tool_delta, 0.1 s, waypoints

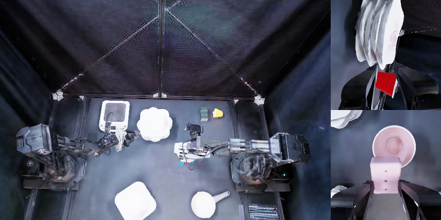R 131 1052 268, -11 99 4, 99 11 -10, 35. L -105 1140 400, 80 37 47, 26 -92 29, 22. Camera 1243, 3 90 43, 100 -3 0

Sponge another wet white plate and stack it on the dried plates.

R500500500500500500465 L500496524499498501501
